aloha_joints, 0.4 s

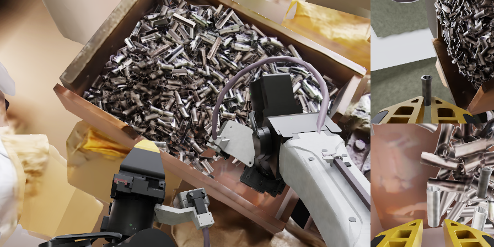R joints 22 106 66 -44 5 -54, 326 -114 26, 13 -4 -99, 96 -24 14, 18. L joints -60 71 22 22 -65 75, 265 73 162, 97 13 -18, -20 16 -97, 5. Camera 108 -28 702, 36 10 -93, 27 -96 0
[-1.056, 1.244, 0.383, 0.376, -1.142, 1.309, 0.05, 0.380, 1.852, 1.150, -0.764, 0.090, -0.942, 0.20]

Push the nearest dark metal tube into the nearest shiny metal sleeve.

[-1.056, 1.244, 0.383, 0.376, -1.142, 1.309, 0.00, 0.380, 1.894, 1.148, -0.734, 0.102, -0.943, 0.21]
